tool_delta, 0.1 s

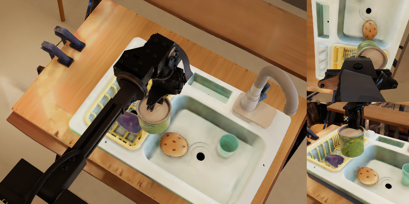R 12 638 306, 1 100 1, -39 1 -92, 9. Camera 790, 0 91 41, 100 0 0

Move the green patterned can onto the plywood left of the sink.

R474485503499501501491
